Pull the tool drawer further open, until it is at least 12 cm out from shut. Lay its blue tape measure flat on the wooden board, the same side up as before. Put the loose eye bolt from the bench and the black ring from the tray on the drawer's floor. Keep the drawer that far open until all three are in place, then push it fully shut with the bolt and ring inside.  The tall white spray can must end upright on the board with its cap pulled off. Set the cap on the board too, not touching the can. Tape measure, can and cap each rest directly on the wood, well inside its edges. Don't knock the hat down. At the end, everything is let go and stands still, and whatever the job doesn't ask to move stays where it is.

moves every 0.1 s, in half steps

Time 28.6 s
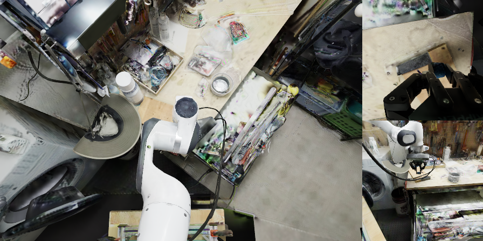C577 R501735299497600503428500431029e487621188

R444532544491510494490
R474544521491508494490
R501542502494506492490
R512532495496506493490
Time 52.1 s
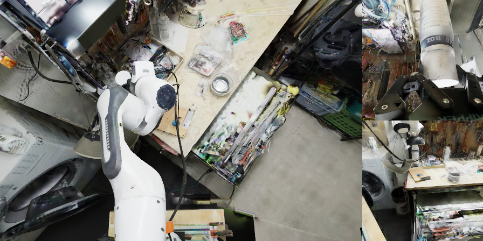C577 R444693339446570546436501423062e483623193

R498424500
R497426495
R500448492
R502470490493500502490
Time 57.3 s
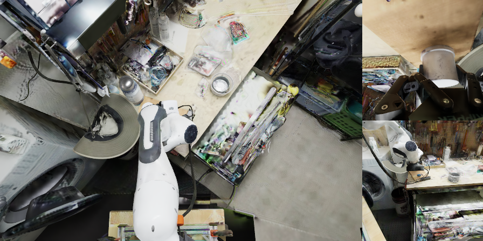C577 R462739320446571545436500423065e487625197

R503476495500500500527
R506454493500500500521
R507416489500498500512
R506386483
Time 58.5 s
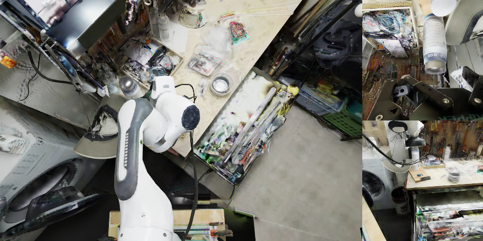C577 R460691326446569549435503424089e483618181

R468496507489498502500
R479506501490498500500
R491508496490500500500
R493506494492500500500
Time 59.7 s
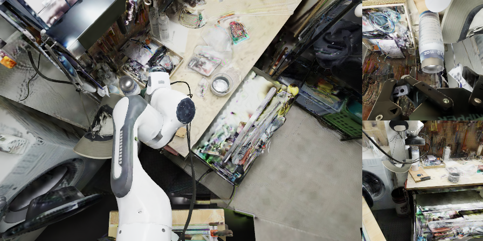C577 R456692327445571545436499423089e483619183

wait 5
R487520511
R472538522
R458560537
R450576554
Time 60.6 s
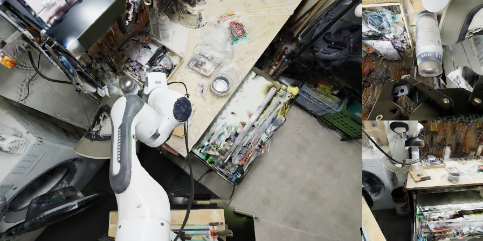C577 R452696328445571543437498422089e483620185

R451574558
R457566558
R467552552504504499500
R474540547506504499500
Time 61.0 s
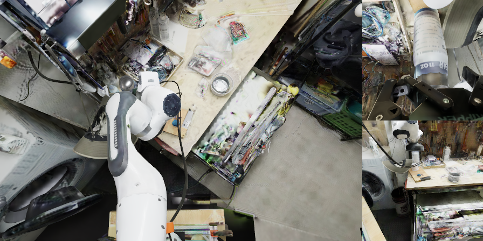C577 R445706333445572542437497422089e483623194

R485524537506504499500
R493512527506504499500
R499504520507504498500
R502500517507504498500
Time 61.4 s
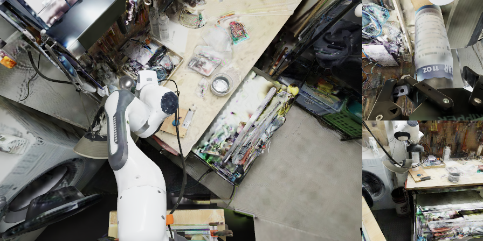C577 R444708336444571543437497422089e483624197

R501500513507504498500
R501500513505504497500
R500502508
R501504504
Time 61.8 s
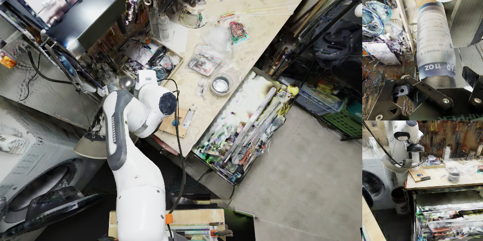C577 R444708337446571545436500423089e483625197

R501504502
hold
hold
hold
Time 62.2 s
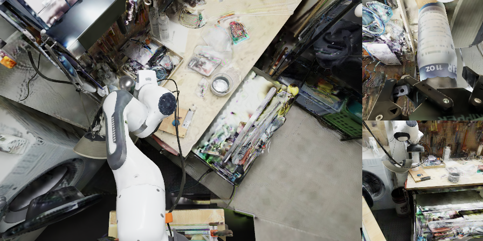C577 R444709337446571545435500424089e483625197

hold
R500498498500498500460
R500498498500498500460
R500498498500498500460
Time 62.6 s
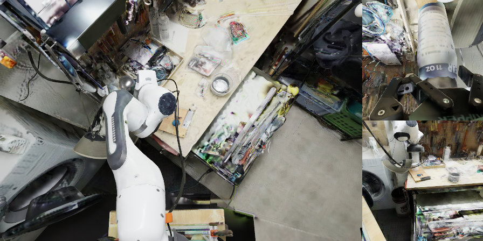C577 R444709337446571545436500424073e483625197

R500498498500498500460
R500498498500498502460
R500498498500498502460
R501498502500498502460
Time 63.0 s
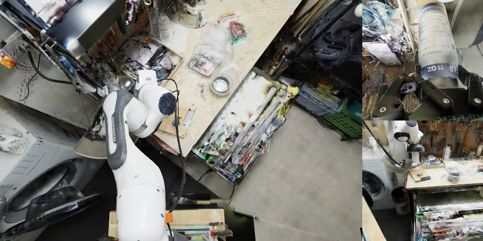C577 R444709337446571545436500424069e483625197

R502496507
R503496511
R504494517
R504494519
R503494521
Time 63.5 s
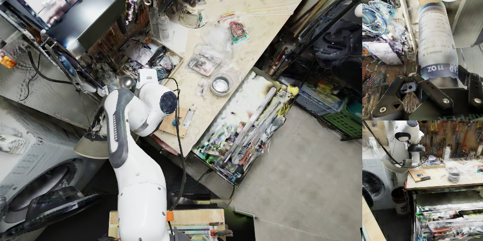C577 R445709339446571545436500423069e483625198

R504484519
R502476517
R501448513
R500420510
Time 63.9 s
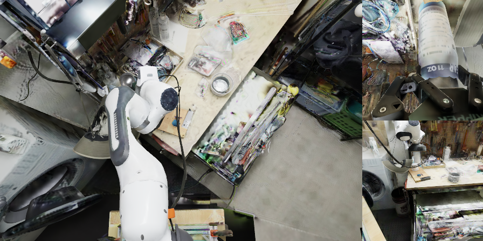C577 R445708341446571545437501423069e484626200

R499388512
R500368508
R503358503
R507358498
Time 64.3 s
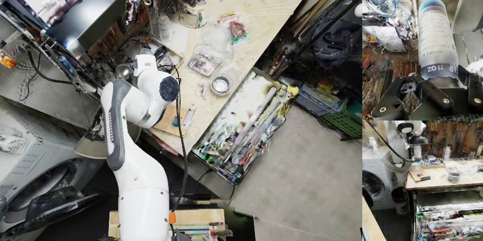C577 R445691344446571545437501422069e484625197

R530382470
R553406445
R575430421496504501490
R587440404496504501490
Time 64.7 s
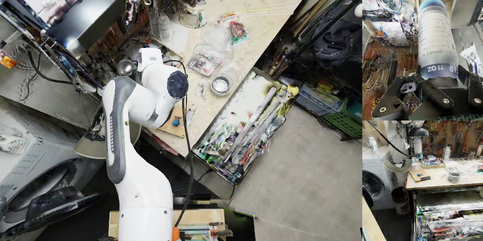C577 R453679339446571545437501422069e484622191

R594452393
R598458386
R611470383
R623480384
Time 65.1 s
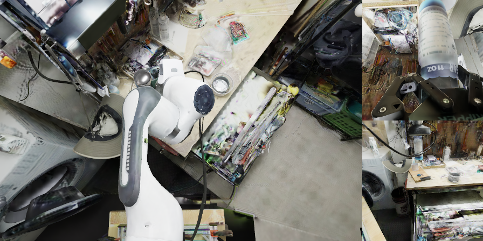C577 R471676326447573544437501423069e485618180

R609502399502502507490
R589518415502502507490
R541546442502502507490
R502566466502500507490
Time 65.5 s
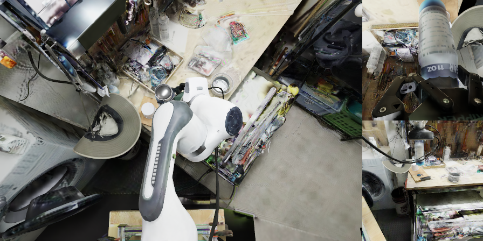C577 R486682315447573544436500423069e485616174

R476576482502500507490
R472582495505502505490
R476574505505504503490
R484568508506506501490
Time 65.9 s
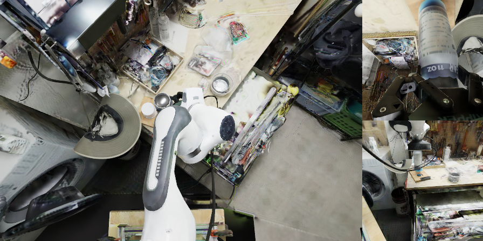C577 R483696313445572542438498422069e485617175

R489546510506506501490
R494528509505506503490
R494512509505506503490
R496504509505506503490
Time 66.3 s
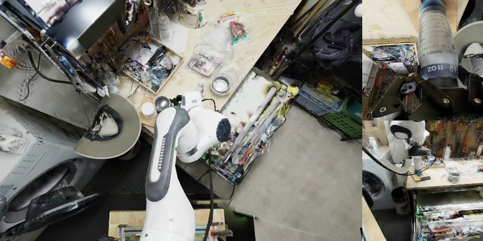C577 R483704313445572542438498422069e486617178

R494496509506504501490
R494496507506504501490
R494496507506504501490
R494496507506506501490
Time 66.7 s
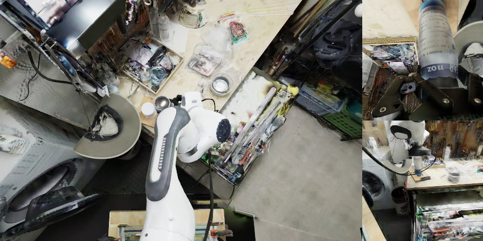C577 R483704314445572543438499422069e486617178

R494496507504506501490
R495496505504506501490
R495496503
R498496500
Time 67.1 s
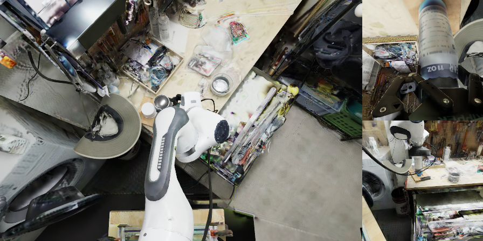C577 R482704315446571544436500423069e486617178

R499496496
R501496494
R501496494
R501496496
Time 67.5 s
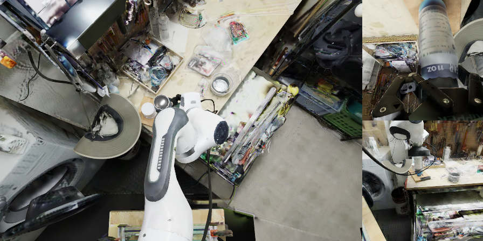C577 R482704315446571545436500423069e486617178

R501496496
R500496498
R500496498
hold
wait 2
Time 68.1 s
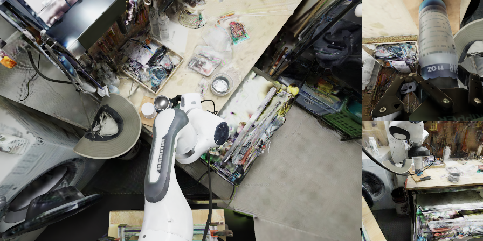C577 R482704314446571545436500423069e485617177

R500496502500498500519
R500496502500498500519
R500470502500498502519
R500446500500498502513
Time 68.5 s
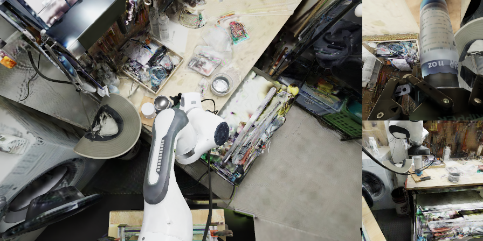C577 R482701315446570547436502423086e485617176

R498412500498498501505
R499388496
R504394507489498495500
R512410519486498490500
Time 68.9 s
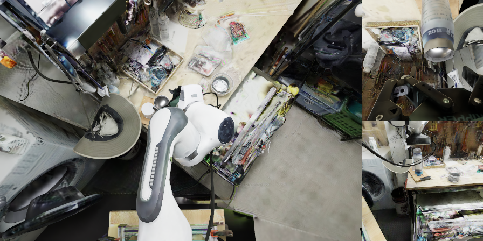C577 R482683315447570547436503423088e484616173

R534462564470496472500
R553510603455494456500
R557546637447492446500
R546562635455494458500
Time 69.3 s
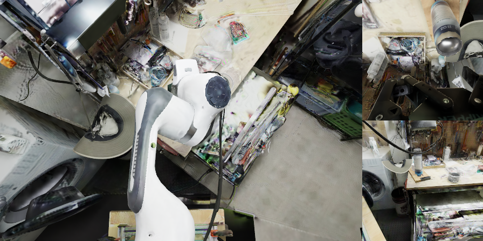C577 R487677322464588532440505420088e487619183

R541568637460496461500
R541566619463498466500
R529586616462500462500
R516594613465500465500
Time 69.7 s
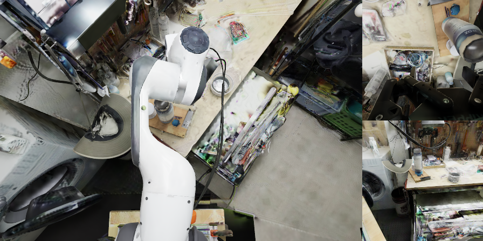C577 R490686335481597514444501417088e490632207

R508594601473502469500
R483608597484504473500
R465606592494506476500
R445622565493506478500
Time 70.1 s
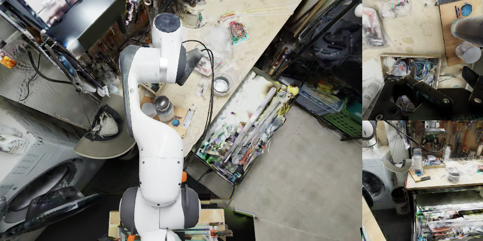C577 R485702347494600504445500416088e486650225

R431652545487506478500
R434662527486506480500
R440658516486506482500e456594545
R451636496490506483500
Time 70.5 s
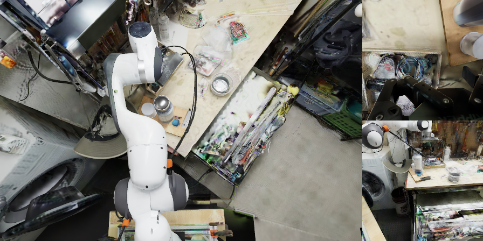C577 R471722349502600497445499416088e479661232

R458614486494506484500e472512504
R472588481495506486500
R482570473494506490500
R495548476495506495500
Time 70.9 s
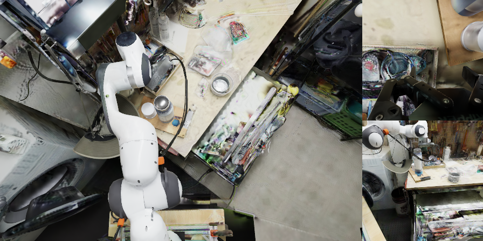C577 R463732348507600495445500417088e475663232

R509534482497504495500
R513526487497504497500
R515524489497504497500
R514526491497504497500
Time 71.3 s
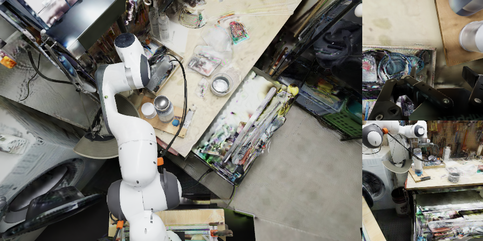C577 R463733347508600495445500417088e474662231

R514530491497504497500
R512526493
R507518498
R502508499
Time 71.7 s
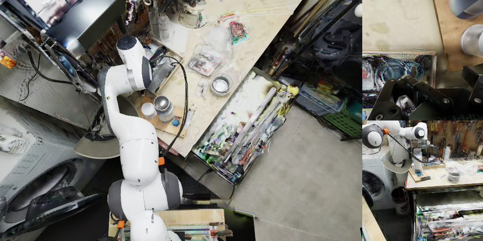C577 R465736346509599493443500418088e475661231

hold
hold
R500496502
hold
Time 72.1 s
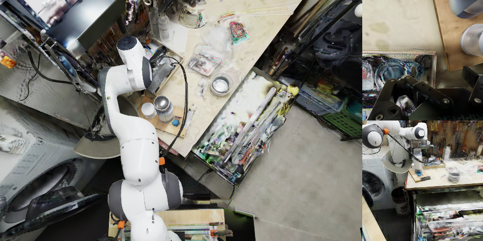C577 R465736346509599494443500418088e475661231

hold
hold
hold
hold
R502508499500500500460
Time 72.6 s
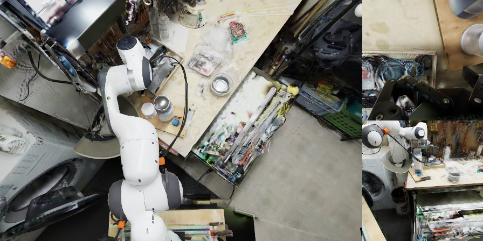C577 R465736346509599494443500418087e475661231

R505514495500500500460
R506522493500500500460
R508526494500500500460
R504528493500500500460
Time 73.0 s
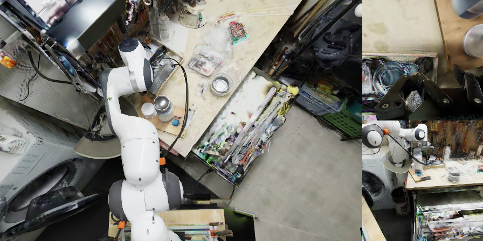C577 R465739345509599494443500418054e476661231

R502528492500500500466
R497526489500500500475
R491524486500500500484
R491520486500500500493
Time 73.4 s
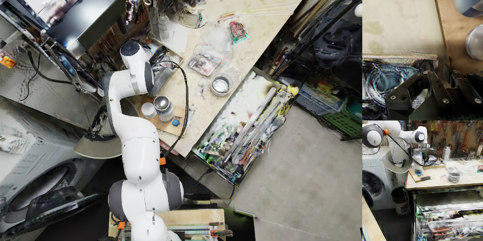C577 R465744344508599494443499418024e476660231

R491516486
R494514490
R498512493
R498514493
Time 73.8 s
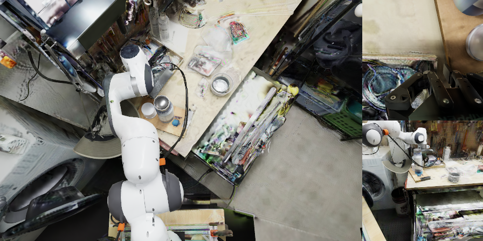C577 R465746344509599494443500418024e476659230

R498518493
R498514493
R498512493
R499508498
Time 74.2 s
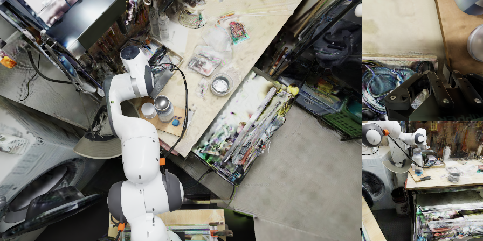C577 R465747344509599494444500417024e476659230

R502506500
R503506505
R506506508
R508506510
R511506515
R512504517
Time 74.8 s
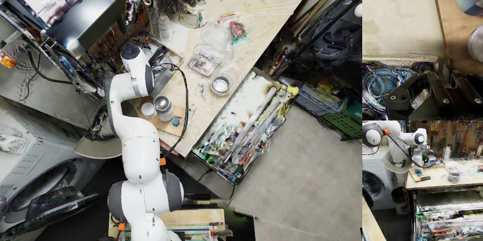C577 R465747344509599494443500418024e476659230

R514506520
R510506517
R505506514
R502506509
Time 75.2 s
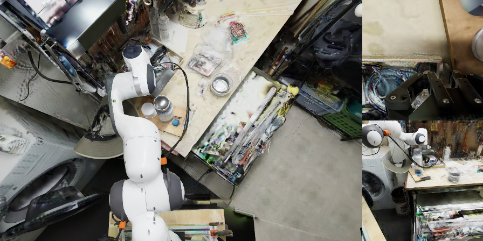C577 R467746346508600495443501418024e476661231

R502506509
R501506506
R501506506
R500506508
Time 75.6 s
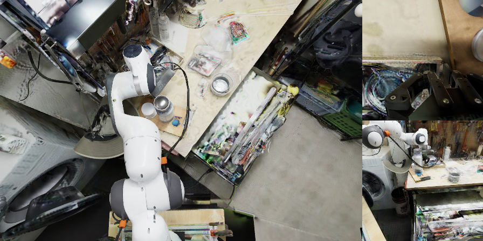C577 R467747345509599494442500418024e476662232

R500504510
R500502510
R500502510
R500502510
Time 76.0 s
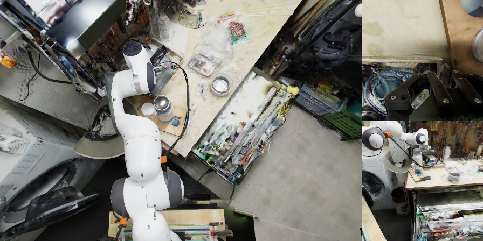C577 R467747345509599492443499418024e476664232

R498502508
R498502508
R498502508
R498502508
R498504508
R499502506
R499504506
R499504506
R499502506
R499502506
R499502506
R499502506
R499478506
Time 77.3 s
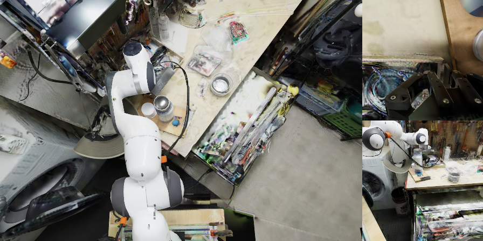C577 R467747346509599493443499418024e476664233

R499452506
R502438509
R505428505503500503500
R519440513504502507500
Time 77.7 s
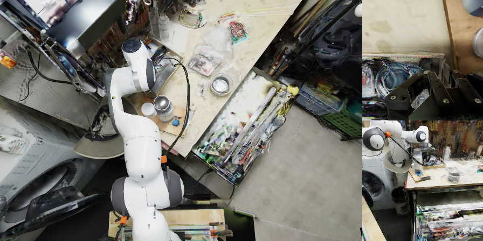C577 R467741349509600495444501417024e476665233

R531454524505502512500
R533474518505502514500
R527492515504502515500
R513508505503500513500
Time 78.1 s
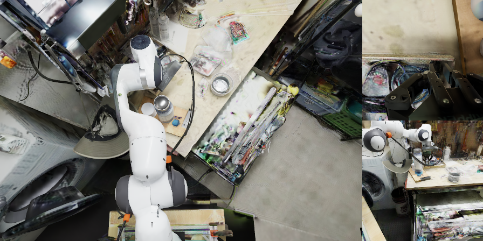C577 R473739352505600498443501418024e479666234

R497514503503500511500
R490506500504500509500
R486498497504500509500
R487488495502500507500
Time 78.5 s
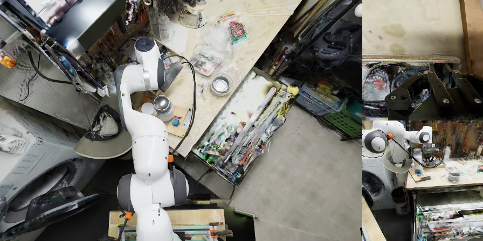C577 R473743353503600499443501418024e480667234

R489484493502500507500
R490482491502502507500
R492482492502502507500
R495484486
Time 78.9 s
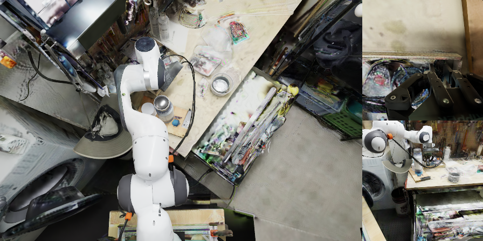C577 R472741354501600501443502418024e480666234

R498490483
R498500481
R498510483
R499516487
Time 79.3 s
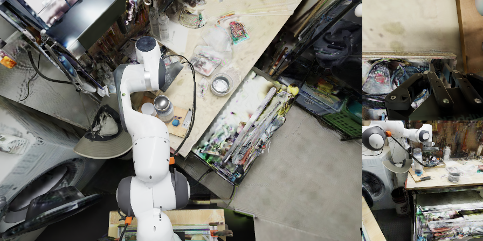C577 R472739353500600501443501418024e481663232

R499514494
R500508500
hold
R501496504
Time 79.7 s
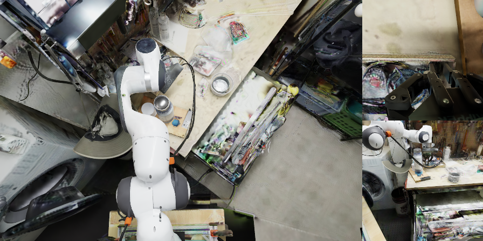C577 R472741352500600500443500418024e481662232

R501496506
R501496504
R501498504
R501498504
R501498504
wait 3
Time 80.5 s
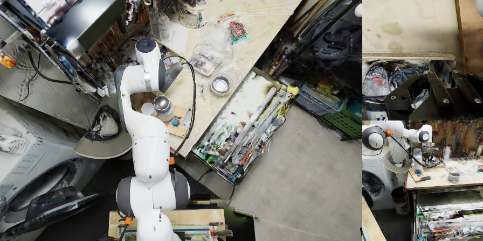C577 R472740352500600501443500418024e481662232

R500504500
R500504500
R502512500498500500517
R502518500498500500517
R502522500498500500515
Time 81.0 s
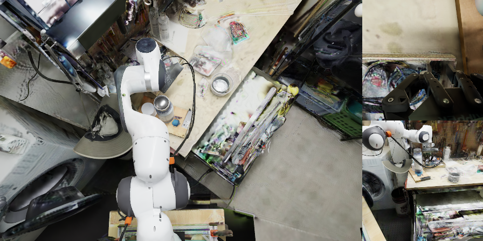C577 R472741352500600500443500418038e481663232

R502524500498500500506
R502522500
R503522503
R503522505
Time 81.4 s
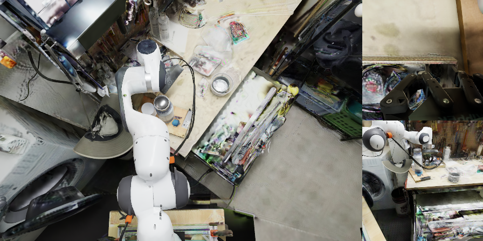C577 R472744351500600499443499418041e481664233

R503522505
R503526503
R501530502
R500526500
